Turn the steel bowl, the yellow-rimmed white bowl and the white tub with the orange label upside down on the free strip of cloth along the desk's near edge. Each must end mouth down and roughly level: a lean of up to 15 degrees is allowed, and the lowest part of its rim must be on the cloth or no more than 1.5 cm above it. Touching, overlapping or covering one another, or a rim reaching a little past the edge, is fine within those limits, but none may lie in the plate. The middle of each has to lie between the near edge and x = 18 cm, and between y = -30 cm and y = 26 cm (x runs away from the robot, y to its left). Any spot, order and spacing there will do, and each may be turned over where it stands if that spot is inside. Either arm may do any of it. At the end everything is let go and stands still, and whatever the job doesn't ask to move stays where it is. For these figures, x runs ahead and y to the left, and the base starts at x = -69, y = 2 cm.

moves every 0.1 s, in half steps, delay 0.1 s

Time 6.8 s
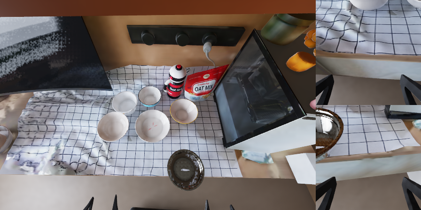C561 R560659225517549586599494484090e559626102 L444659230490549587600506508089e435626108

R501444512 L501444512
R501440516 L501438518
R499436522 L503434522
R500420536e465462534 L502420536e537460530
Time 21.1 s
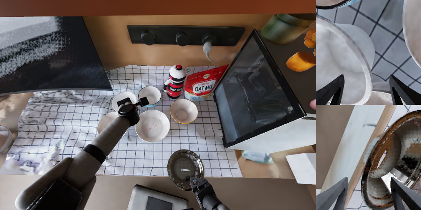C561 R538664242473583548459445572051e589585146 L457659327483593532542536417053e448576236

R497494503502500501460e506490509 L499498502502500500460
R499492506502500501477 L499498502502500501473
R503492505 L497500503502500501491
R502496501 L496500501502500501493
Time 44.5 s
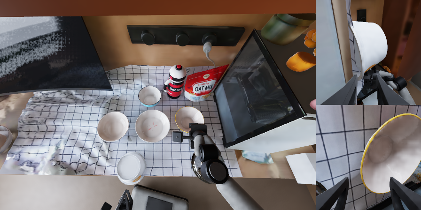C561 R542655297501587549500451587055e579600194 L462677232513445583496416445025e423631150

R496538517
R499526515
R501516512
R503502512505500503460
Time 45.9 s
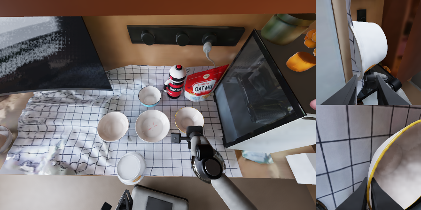C561 R541662298500588548499452588005e577603194 L462677232513445583496416445025e423631150

R503398493506500501496
R502400491506500501496
R503440495
R505472503
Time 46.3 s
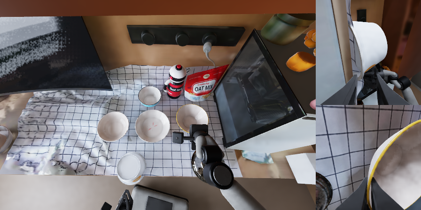C561 R540646295499588548500452588005e582597193 L462677232513445583496416445025e423631150

R503492505
R501492506
R503492505
R503492505
R501492506
R501492506
R503492505
R501494504
R499494504
R499494504
R501494504
R501494504
R501494504
R501494504
R501494504
R499494504
R501494504
R501496504
R501496504
R503496503
R503498503
R501496504
R501496504
R500496500503502505496
R498494499502502510496
R497490495506500523496
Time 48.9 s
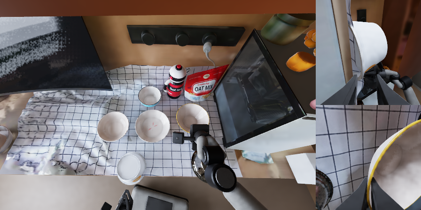C561 R540645294497587549501451587005e583597192 L462677232513445583496416445025e423631150

R495490489506500535496
R494492483505500540496
R491500478503500540496
R487498478503500540496
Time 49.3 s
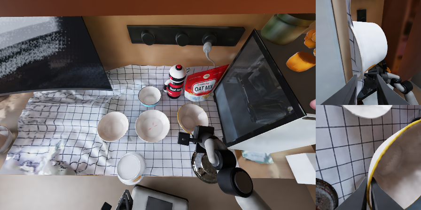C561 R538642291477583551513451586005e586601185 L462677232513445583496416445025e423631150

R489494480505500538496
R487494480505500538496
R488492482505500540496
R487492480504502542496
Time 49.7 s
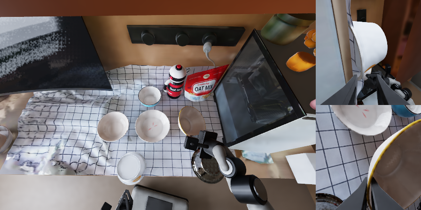C561 R535640287455573552526455586005e587608177 L462677232513445583496416445025e423631150

R487492480503502540496
R487492478503502540496
R487492480503502540496
R485488481504502542496e488528466
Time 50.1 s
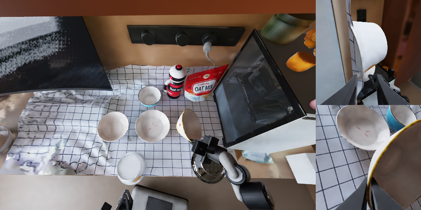C561 R533639283437558553538464585005e585614169 L462677232513445583496416445025e423631150

R483488479504502542496e486528466
R491490480503502540496
R495494479503504540496
R487492472502504543496
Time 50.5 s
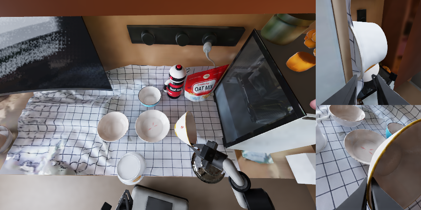C561 R530636278424537554547475584005e582620162 L462677232513445583496416445025e423631150

R487494470500504543496
R488490468502504543496
R484486467504502542496
R485486462501502541496
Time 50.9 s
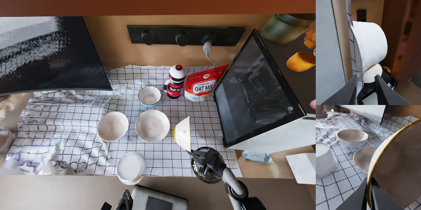C561 R527635272418515555554490583005e576626155 L462677232513445583496416445025e423631150

R484488459502502543496
R484488457502502543496
R485490454500502543496
R485486454502502543496
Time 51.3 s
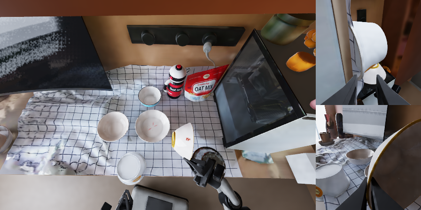C561 R524634264418492557556507582005e569630146 L462677232513445583496416445025e423631150

R487486454502502543496e467512456
R485488454499502541496e469510456
R482490451499500541496
R476492452500500543496
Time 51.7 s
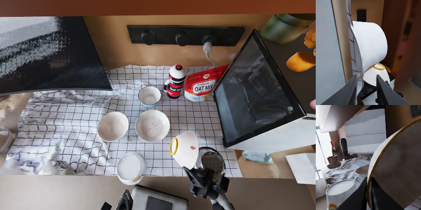C561 R523632257425472559555523581005e563633138 L462677232513445583496416445025e423631150

R475494455498500546496
R479500462498500546496
R484502467500500545496
R488512474498502544496
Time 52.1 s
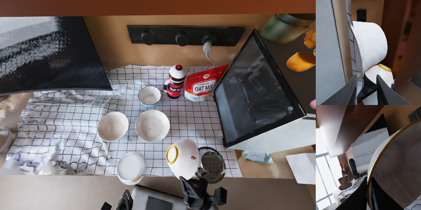C561 R519631249436452560546539580005e555634131 L462677232513445583496416445025e423631150

R489518478496502544496e471506488
R488522482496500544496e473508498
R489528486498500542496
R493530496498502542496
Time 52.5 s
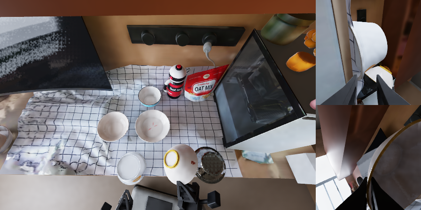C561 R517635246452439562533553578005e548636130 L462677232513445583496416445025e423631150

R492534500498502544496
R493538504498500544496
R493540506498500544496e469514526
R490522502500498527496e490508519
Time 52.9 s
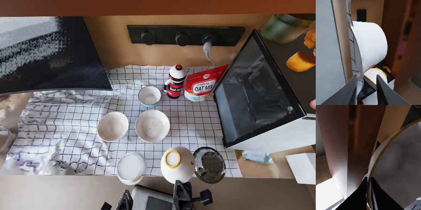C561 R517643246472430566518563575005e540638132 L462677232513445583496416445025e423631150

R493514506501500522496
R497514507502500524496
R491522506501500529496
R487512499502498518496
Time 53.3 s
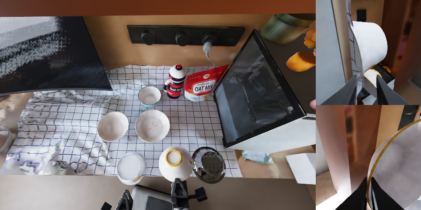C561 R518648248484428567508567574005e537640136 L462677232513445583496416445025e423631150

R492506502501498514496
R492504502501498514496e501504512
R490508502502498516496
R490510500504498516496
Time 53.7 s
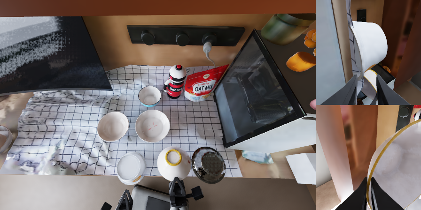C561 R517651248491428568500569573005e535640137 L462677232513445583496416445025e423631150

R494510501502500516496
R493508504502498516496
R490502500502498510496
R489498498503498505496
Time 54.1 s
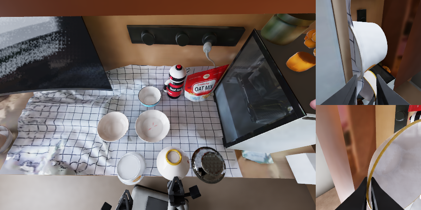C561 R517654249497428569495569572005e534641139 L462677232513445583496416445025e423631150

R491494498
R489494498
R489494498
R489494498
R491494496
R491494496
R493496497
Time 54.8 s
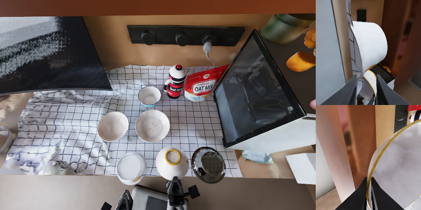C561 R517654249497427569494569572005e534641140 L462677232513445583496416445025e423631150

R496496499
R496498499
R496498499
R495498497
R495498497
R496498499
R496498499
R495498497
R495498497
R496498499
R496498499
R495498497
R495498497
R496498499
R496498499
R495498497
R495510497
R495522497
R495532497502500501514
R500530498
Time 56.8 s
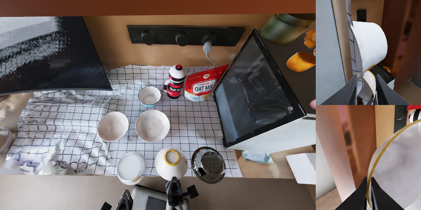C561 R516657248497427568493568573006e533641141 L462677232513445583496416445025e423631150

R501528496502500500511
R504532493
R508526492
R507524494
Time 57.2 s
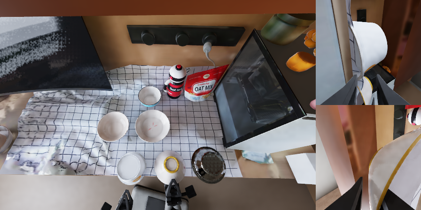C561 R515661247498426568492567573017e532642144 L462677232513445583496416445025e423631150

R507524494500500500505
R507526494500500498505
R507518496
R508518498
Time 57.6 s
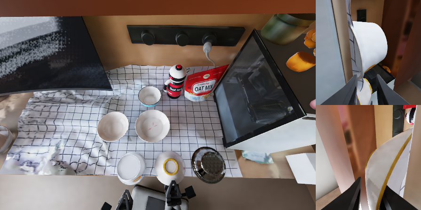C561 R515664247498426567492567574022e532642145 L462677232513445583496416445025e423631150

R507520496
R505524495e487504505
R505524495e485504508
R505520495
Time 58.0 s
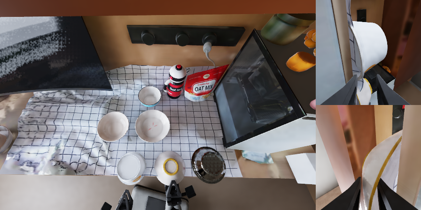C561 R516666247497425566492566574022e531642147 L462677232513445583496416445025e423631150

R500518492
R505512495
R505512495
R505512495
R505512495
R505512495
R505512495
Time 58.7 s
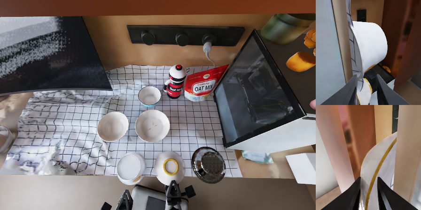C561 R516667247497425567492567574022e530642148 L462677232513445583496416445025e423631150

R501510496
R499508496
R499506496
R500506498
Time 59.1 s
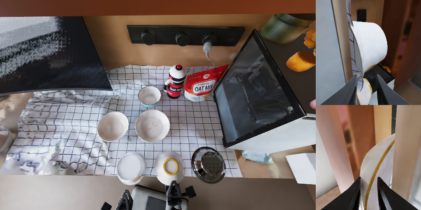C561 R516668246497426567493567574022e530642147 L462677232513445583496416445025e423631150

R501506498
R501504498
R502504500
R502504500
R501504498
R502504500
R500504500
R500504498
R502504500
R501504498
R501504498
R502504500
R502504500
R501504498
R501522485494502499500
R502540473485500499500
R503546462481500498500
R507540461481500498500
R510528471485502499500
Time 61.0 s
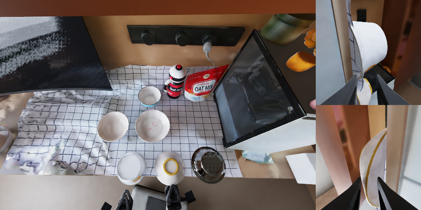C561 R516673241496431572492572569022e531642143 L462677232513445583496416445025e423631150

R509514479487502499500
R510508481489502498500
R510508481489500498500
R508510482489500498500
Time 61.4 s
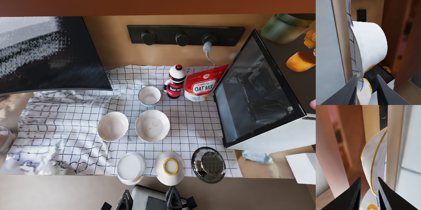C561 R517675237496436577493577564022e531641137 L462677232513445583496416445025e423631150

R509506486492502500500
R507506486492502500500
R507506486492502500500e523494482
R508506490494502499500e526496490
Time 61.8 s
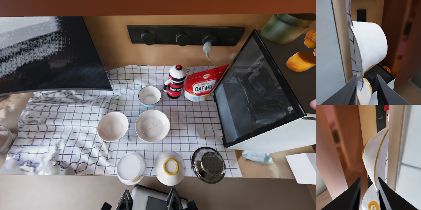C561 R518676234496439580493580560022e533639133 L462677232513445583496416445025e423631150

R497504495
R493498506
R494498508
R494498508
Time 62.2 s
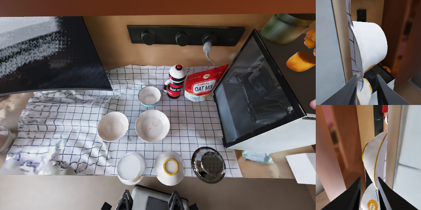C561 R519677232496441581494581559022e535639132 L462677232513445583496416445025e423631150

R493500506
R493500506
R493498506
R493498506
R493500504
R493500504
R493500504
R493500504
R493500504
R495500503
hold
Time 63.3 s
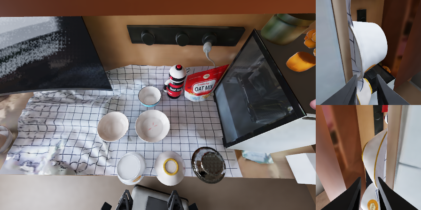C561 R519677232496441581494581558022e535639132 L462677232513445583496416445025e423631150

hold
hold
hold
hold
hold
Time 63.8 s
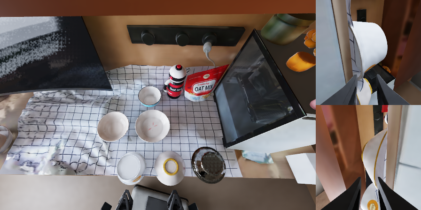C561 R518677232496441581494581558022e535639132 L462677232513445583496416445025e423631150

hold
hold
hold
hold
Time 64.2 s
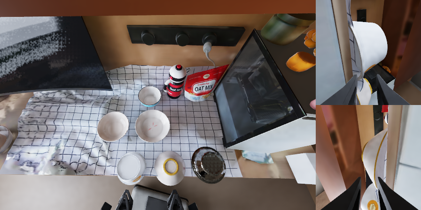C561 R518677232496441581494581558022e535639132 L462677232513445583496416445025e423631150

hold
hold
hold
hold
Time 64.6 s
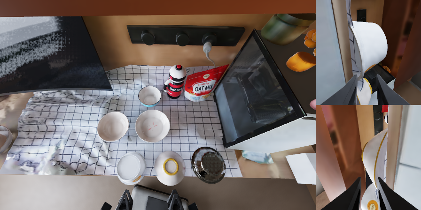C561 R518676232496441581494581558022e535639132 L462677232513445583496416445025e423631150

hold
hold
hold
hold
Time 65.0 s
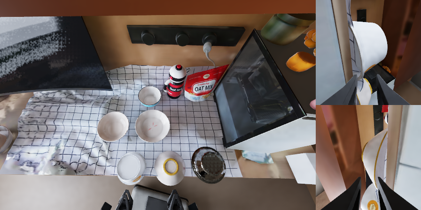C561 R518676232496441581494581558022e535639132 L462677232513445583496416445025e423631150

done
